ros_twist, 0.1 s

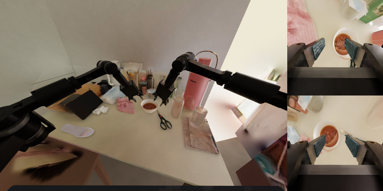R 666 -106 135, 44 13 -89, -57 -72 -39, 53. L 713 45 128, 43 -33 -84, 3 -92 38, 52. Base. Camera 103 0 547, 85 1 -53, 0 -100 -1

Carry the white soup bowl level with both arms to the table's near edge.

right_twist: {linear: {x: 0.000, y: 0.000, z: 0.000}, angular: {x: 0.00, y: 0.00, z: 0.00}}
right_gripper: {position: 0.051}
left_twist: {linear: {x: 0.000, y: 0.008, z: -0.008}, angular: {x: 0.00, y: 0.00, z: 0.00}}
left_gripper: {position: 0.052}
cmd_vel: {linear: {x: 0.000, y: 0.000}, angular: {z: 0.00}}
